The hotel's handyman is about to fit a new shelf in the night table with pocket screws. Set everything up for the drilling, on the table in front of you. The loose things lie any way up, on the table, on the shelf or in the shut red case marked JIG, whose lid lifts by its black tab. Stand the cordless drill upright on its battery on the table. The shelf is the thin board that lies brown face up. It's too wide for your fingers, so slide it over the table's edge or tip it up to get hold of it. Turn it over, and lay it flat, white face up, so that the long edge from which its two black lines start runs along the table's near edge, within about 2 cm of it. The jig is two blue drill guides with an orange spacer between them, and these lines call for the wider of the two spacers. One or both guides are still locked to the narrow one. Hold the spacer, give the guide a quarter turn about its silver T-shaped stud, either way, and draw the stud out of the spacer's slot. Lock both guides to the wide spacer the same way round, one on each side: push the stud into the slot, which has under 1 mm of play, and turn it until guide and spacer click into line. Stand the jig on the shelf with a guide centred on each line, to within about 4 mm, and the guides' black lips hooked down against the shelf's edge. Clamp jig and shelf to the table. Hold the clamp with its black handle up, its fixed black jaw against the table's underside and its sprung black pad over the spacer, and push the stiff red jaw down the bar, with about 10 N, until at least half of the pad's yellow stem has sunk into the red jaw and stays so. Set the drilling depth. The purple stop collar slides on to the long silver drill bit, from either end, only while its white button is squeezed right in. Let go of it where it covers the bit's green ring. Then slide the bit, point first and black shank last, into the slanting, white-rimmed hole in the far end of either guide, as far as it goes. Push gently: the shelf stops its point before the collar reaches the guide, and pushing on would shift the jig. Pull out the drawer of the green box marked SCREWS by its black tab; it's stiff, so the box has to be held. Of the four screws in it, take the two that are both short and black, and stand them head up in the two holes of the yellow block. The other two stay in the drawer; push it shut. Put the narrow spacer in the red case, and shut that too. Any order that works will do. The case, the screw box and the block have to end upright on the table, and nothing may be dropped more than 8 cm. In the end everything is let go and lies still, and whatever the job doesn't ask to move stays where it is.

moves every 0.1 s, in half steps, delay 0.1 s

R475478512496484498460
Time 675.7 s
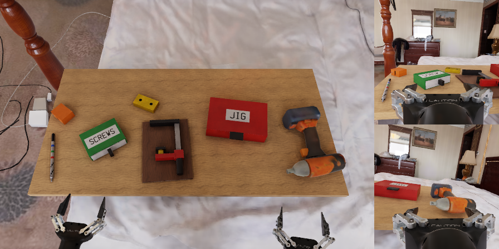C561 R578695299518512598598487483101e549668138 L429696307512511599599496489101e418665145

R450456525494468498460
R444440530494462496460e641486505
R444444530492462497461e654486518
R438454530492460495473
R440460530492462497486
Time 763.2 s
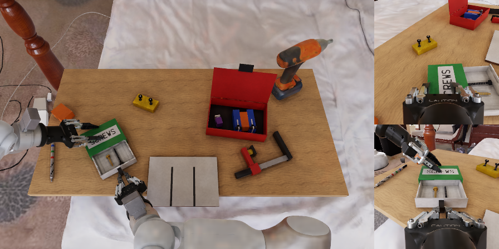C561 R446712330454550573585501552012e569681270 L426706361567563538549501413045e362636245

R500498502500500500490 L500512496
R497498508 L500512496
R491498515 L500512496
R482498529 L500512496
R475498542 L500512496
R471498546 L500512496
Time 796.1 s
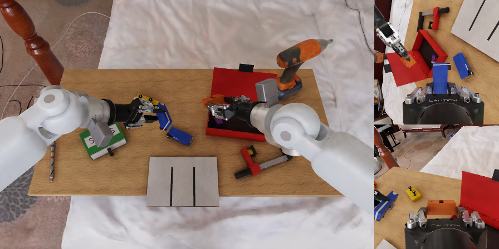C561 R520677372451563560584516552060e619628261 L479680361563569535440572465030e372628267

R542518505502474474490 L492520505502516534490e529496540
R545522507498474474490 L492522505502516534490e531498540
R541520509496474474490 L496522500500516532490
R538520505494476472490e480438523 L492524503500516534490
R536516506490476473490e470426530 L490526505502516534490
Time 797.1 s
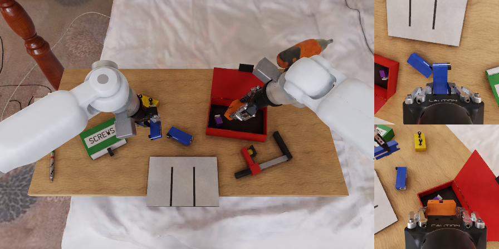C561 R537687372465590526549494587060e605601274 L472696361517596524402520491030e389622285

R543516509486478471490 L486538503500514536490
R539516509486478473490 L486542501500516536490
R539516509486480473490e420466539 L494554500501510522490e536482524
R541516509488480473490e418474538 L498566500501504508490e521492513
R529508508493488482490 L492542503
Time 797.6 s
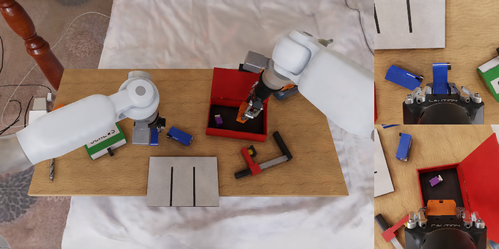C561 R545692373485599508528497596060e588593284 L469709361497597524400497501030e398620292

R528510506493488482490 L498518500
R534516502486480477490 L502508502
R524538504489484481490 L502508500e508482503
R521556509495490486490 L502508498e508478503
R516570499495496492490 L500506498
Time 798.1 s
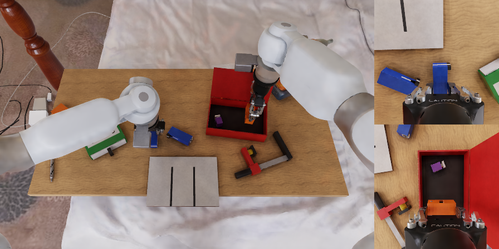C561 R551699374500600499515501599060e576595290 L469711362497597525400497501030e398619292

R506572498 L500506496
R504548498 L500508496
R502526498 L500508496
R500506502502500500517 L500506496498500500517e506488504
R500502500500498500517 L500506496498500500517e506488504
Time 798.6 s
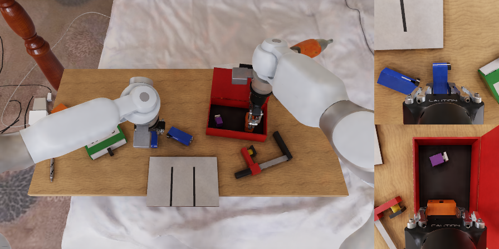C561 R551710374501600499515501599062e574601293 L469712361498597524400497501033e399618293

R502502496498500500513 L498504500500500502512
L502496504
L502496502
hold
hold
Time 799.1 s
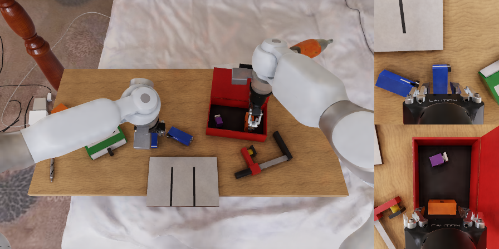C561 R551710374501600498515502599075e574600292 L469712361497597524400496501045e399616292

R502462500 L501464490
R500424500 L503426482
R476426504503498508526 L485416491504502498537
R454452495503496514526 L464432498508506495537
R449472487499494514518 L456450497506506496527
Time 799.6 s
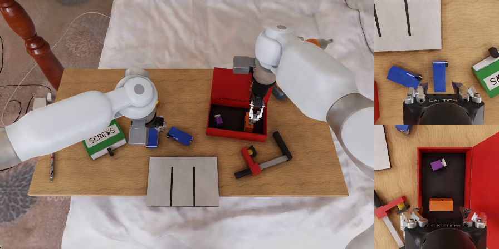C561 R547698373497600498514502599097e574595291 L466698359498597526400497503074e394611289

R441484488499494516500 L451468509506508496509
R431498489501494518500 L441480524510512495500e453490459
R427504485501494518500 L428486527510512495500e451494455
R453504487499496512500 L453492513504506498500
R455506489499496514500e514518501 L453498515502506500500
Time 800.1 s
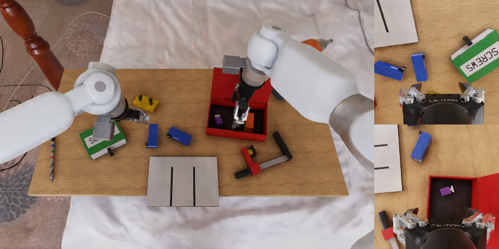C561 R532697370484599498509504600101e576595290 L452693363504595532401501511083e384606279

R439506488499496518500 L443498522504514500500
R429508485499494520500 L424498529504512500500
R453506489501496514500 L443498518502506502500
R455506489501498514500 L439498516502508506500
R439506488501498518500 L437504516500516502500
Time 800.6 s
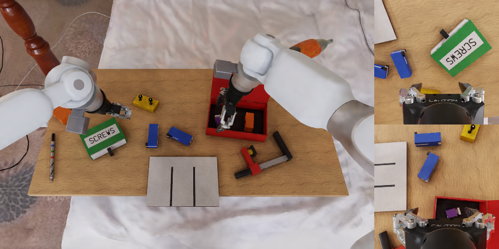C561 R519698368470596498506504600101e578599291 L442692368510594533403502524083e383595274

R427508485501494520500 L415502524502516506500
R455506489499496514500 L439502516500508506500
R455506489499498514500e514530501 L447508510498508504500e518472501
R439506490501498520500e516538501 L439506514498516504500e518476503
R427510485501498522500 L417508518496514506500
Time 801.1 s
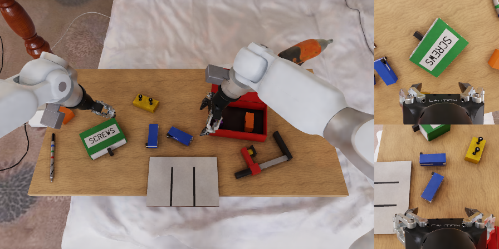C561 R503700366456590498503504600101e580605291 L426693372512594532407499537083e387585273

R453506489501498514500 L443504512498506504500
R453504491501498516500 L449508509496508502500
R439506494503500522500 L438514506492514503500e527488518
R431514487501498522500 L417516514492512507500e540484525
R455510487499498514500 L441508510497508508500
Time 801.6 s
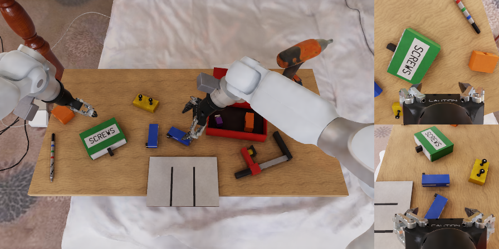C561 R488703363442582499501503600101e581613292 L411695375513596526413499549083e391584276

R453512493501500516500e504546502 L445510512496506506500
R440518496503500522500e504560500 L439520510492512505500e536510536
R437526490502500524500 L427520515490510507500e545514543
R460518495501500516500 L441512510493506509500
R482504499500500506500 L455512513496504504500
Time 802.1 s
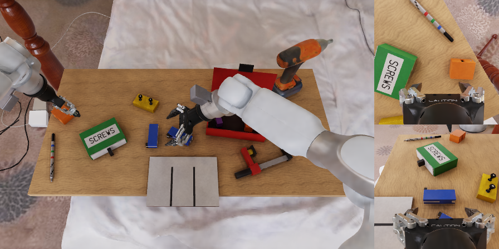C561 R476708361430572499500502600101e581623292 L398698378511598519417499555083e398586283

R494496504 L463514513496504502500
R498496502 L463516511494504504500e528524528
R498496502 L471512510496504504500e528520526
R498496502 L472510508496502506500
R498496502 L476508506
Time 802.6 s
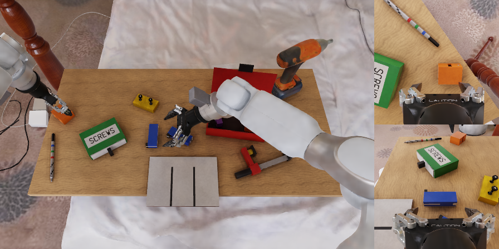C561 R475708362430571500501501600101e581624292 L391701380510598515419499559083e403592289

L482508505498502502500
L482508503
L484508503498502502500
L484506503
L488504503
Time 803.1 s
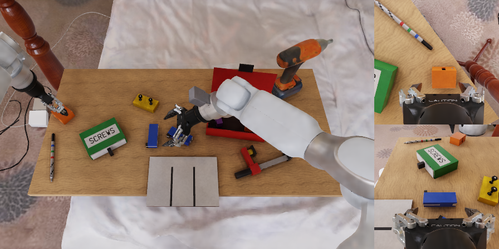C561 R475707362430571500501501600101e581624292 L388703381509599514420499560083e404595291

L492504501e509508507
L496504498e508506505
L498504496
hold
hold
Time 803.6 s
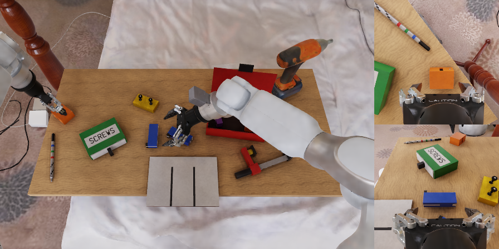C561 R475707362430571500501501600101e580625293 L387703381509599513420499560083e405598292

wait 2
R484508497 L496522504496502500500
R468516496 L492542507
R459522493 L494550506
R462524495500500502500 L501542508
R474518498 L505526508
R486514497 L504518504
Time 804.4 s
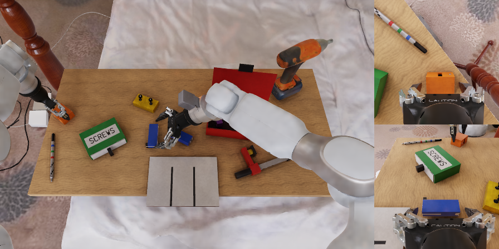C561 R467711361429571500501501600101e576627294 L386714382508599511420500560083e406605295

R494508500500500500467 L502506504500502500466
R498504500500498500467e500514498 L502502504500502500466
R500502500500498500477e502512498 L500500502500502500476
R500502500498502500490 L500500502500500500490
R502502500500502500490 L500500502500500500490
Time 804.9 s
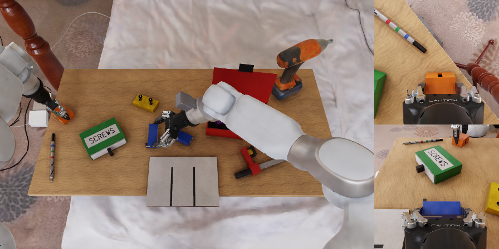C561 R466712361429571500500501600080e575629294 L386714383509599511421500561060e407606295

R502502498500500500490 L502500502500500500490
R504468496 L504460500
R504432500 L506420500502498498490
R518422493510504503490 L526422502509492487490
R533434482520506507490 L548454493513486479490
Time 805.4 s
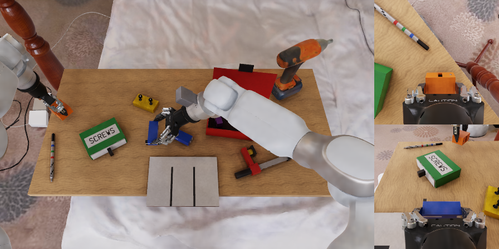C561 R467702362429570503502498600080e581625292 L389702384511598515420500560060e405600292

R532464472514504505490 L543486481507488480490
R530466466516504505490e573500459 L549486481507490480490
R540462465524508504490 L555482488512486475490
R536470470518506505490 L547484487509488479490
R532472462518504503490 L549488483509488479490
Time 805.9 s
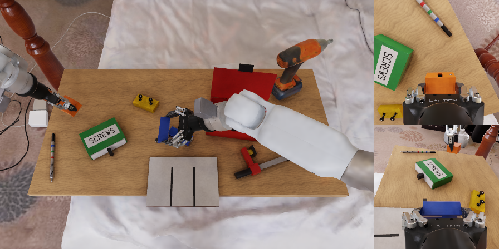C561 R478693355427566519509481598080e600622281 L400699380526593525414511550060e396589283

R542462467524508504490 L561482486512484475490
R536468470518506505490 L549486485509488479490e474480466
R532470466518506503490 L553486484507488480490e478482469
R542462465524508502490 L557480488510484477490
R536470470518506503490e548512443 L549484487509488481490
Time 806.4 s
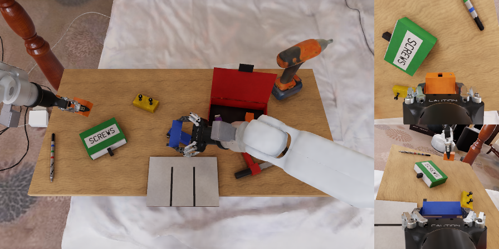C561 R488686350428559536516464592080e613621270 L412695378537585537411521540060e389585274

R511488481531484490490e520508475 L555486482507486482490
R497496492548464475490 L567476485508482475490
R500498496537472479490 L557482484507488480490
R500500498535474480490 L555484484505488482490
R498500498546466473490 L565476488507482478490
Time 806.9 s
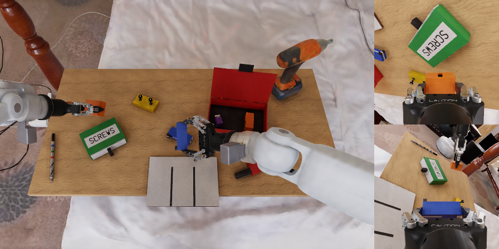C561 R491683347428556541494436576080e618620264 L425692375545575549411534530060e381584265

R496498496539470477490 L561478486507486480490
R496498496535472480490e500500500 L561482482503488480490
R498500498543468477490e500502500 L567478483503484478490
R498498500541470479490 L567476483503486480490e474522478
R500498498539470479490 L569478481501486480490e477524484
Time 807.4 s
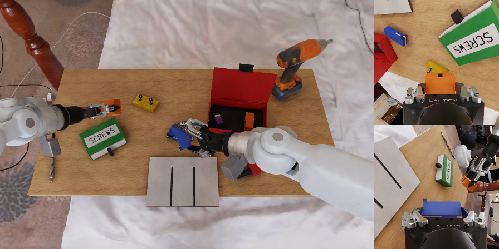C561 R490683346428556542457417536080e617617264 L441687372549564559415550517060e376587260

R498498498541468477490 L571476485500486476490
R498498500541470477490 L577480479498488476490
R498498500539470477490 L571480481497488478490
R498498498539470477490e500502500 L575478479495490478490
R498498500541470479490e502506500 L573478481495490478490
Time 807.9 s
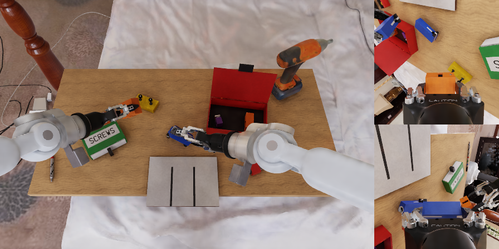C561 R490683345429556542435425488080e617614265 L459681368553554565425566505060e373591259

R498496500525482488490 L549486487497494486490e494518504
R500498500523482486490 L551486487497496486490e494522506
R500498500535474482490 L559478488497494480490
R498498498539470479490 L573478481494494476490
R498500498523480486490 L549486487497496484490
